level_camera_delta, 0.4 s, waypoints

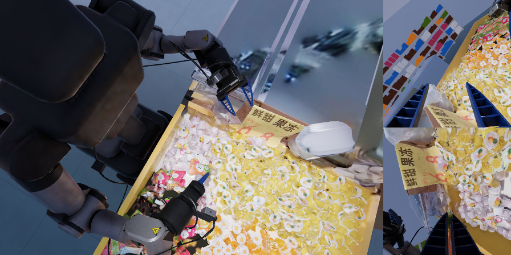R 54 754 35, 56 55 63, -38 84 -40, 3. L 177 632 258, 40 9 -91, -67 70 -23, 65. Camera 1081, 0 96 28, 100 0 0

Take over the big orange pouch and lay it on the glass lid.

R563423537544518495497 L460516454516530461480
